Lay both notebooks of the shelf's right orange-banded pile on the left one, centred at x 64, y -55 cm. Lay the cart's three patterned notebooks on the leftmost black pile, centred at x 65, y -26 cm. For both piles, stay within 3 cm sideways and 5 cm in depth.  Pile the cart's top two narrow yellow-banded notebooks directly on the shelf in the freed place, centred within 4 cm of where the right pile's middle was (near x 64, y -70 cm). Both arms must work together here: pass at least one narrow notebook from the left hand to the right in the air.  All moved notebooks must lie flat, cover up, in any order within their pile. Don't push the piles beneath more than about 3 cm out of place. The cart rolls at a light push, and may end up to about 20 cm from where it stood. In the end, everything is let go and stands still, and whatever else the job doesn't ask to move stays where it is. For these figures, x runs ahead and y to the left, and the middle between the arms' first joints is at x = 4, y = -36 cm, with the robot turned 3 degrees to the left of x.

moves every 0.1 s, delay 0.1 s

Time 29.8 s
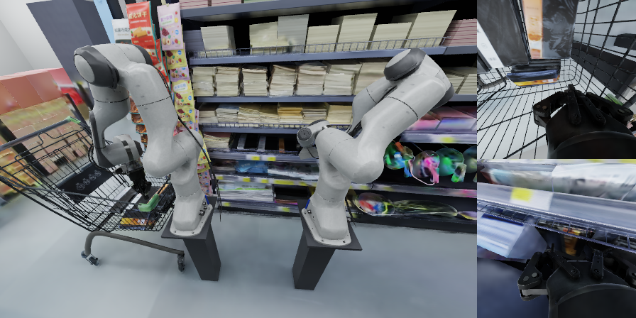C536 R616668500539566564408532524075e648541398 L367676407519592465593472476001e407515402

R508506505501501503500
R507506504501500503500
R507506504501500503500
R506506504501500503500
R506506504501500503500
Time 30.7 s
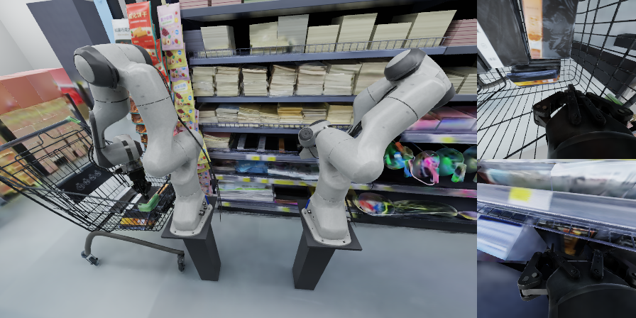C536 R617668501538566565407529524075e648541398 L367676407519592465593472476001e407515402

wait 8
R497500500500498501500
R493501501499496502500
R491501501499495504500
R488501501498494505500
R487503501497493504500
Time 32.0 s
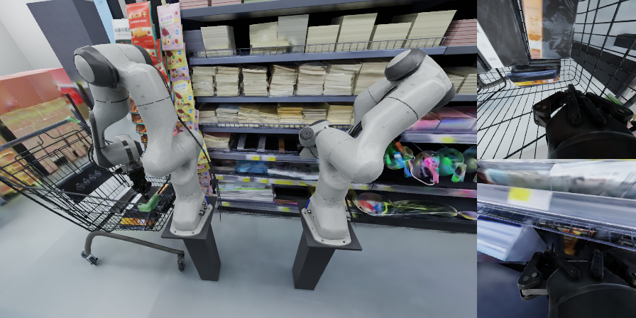C536 R616669501535568565406527522075e648541397 L367676407519592465593472476001e407515402

R487504502497493503500
R487505503497493503500
R486506503496493503500
R487507503496494503500
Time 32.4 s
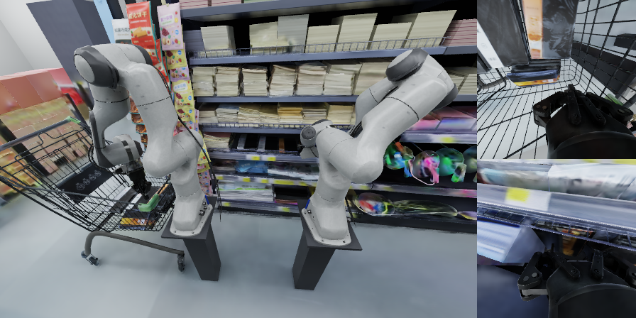C536 R615669501532569565405526520075e648541397 L367676407519592465593472476001e407515402

R490507504497495502500
R494506504497495502500
R496506503498495501500
R496506504498496501500
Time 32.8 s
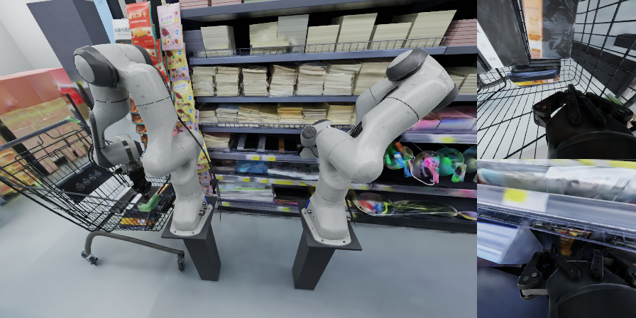C536 R614669501531570565405525519075e649541397 L367676407519592465593472476001e407515402

R497505504498496501500
R497505504498497501500
R497505504498497501500
R497505504498497501500
R497505504498497501500
R497505504498497501500
R497505504498497501500
R497505504498497501500
R497505504498497501500
R497505504498497501500
R497505504498497501500
R497505504498497501500
R496502503498497501500
R495498503498497501500
R492499503498497501500
R490499504498497501500
R490501504498497501500
R490502504498497501500
R490503504498497501500
R490504504498497501500
R490505504498497501500
R491505504498497501500
R491505504498497501500
R491505504498497501500
R491505504498497501500
R491505504498497501500
R491505504498497501500
R491505504498497501500
R491505504498497501500
R491505504498497501500
R491505504498497501500
R491505504498497501500
R491505504498497501500
R491505504498497501500
R491505504498497501500
R491504502499498501500
R492503501500499500500
R493501499501500500500
R494500497502502499500
R494498496503503498500
R495497494504504498500
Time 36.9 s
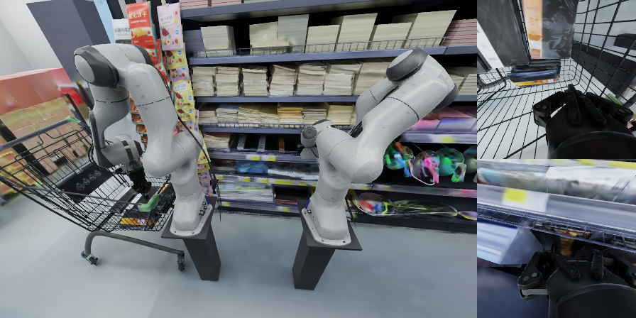C536 R614669500532569565405525520075e649541397 L367676407519592465593472476001e407515402

R493497496503504498500
R491498498501504498500
R490498500500503498500
R488498501499504499500
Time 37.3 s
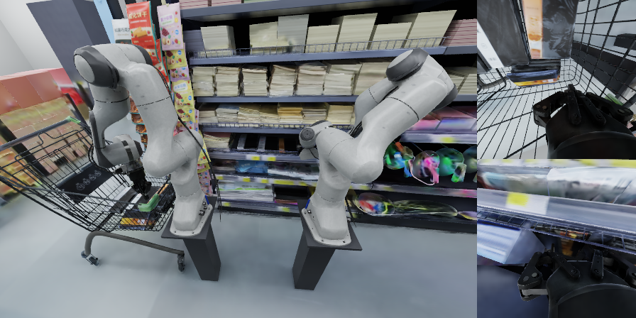C536 R615669499535568564406527523075e648541397 L367676407519592465593472476001e407515402

R488500502499503499500
R489502502
R490503503
R491505502
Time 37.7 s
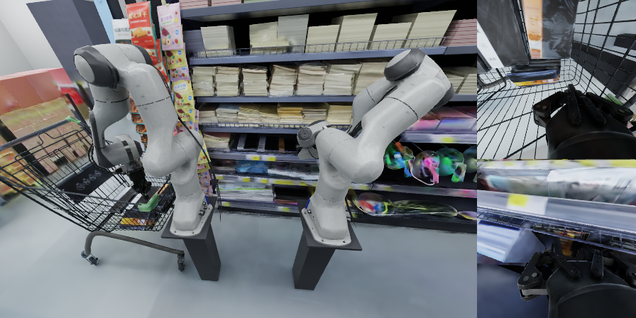C536 R614669500537568563407528525075e648541398 L367676407519592465593472476001e407515402

R492507502
R492508502
R492506504
R492505504
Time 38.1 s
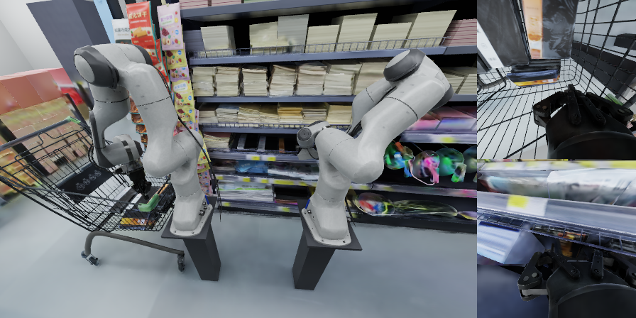C536 R614670499537568563407528525075e648542399 L367676407519592465593472476001e407515402

R492505504
R492505504
R492505504
R492506503
R493506502
R495506500
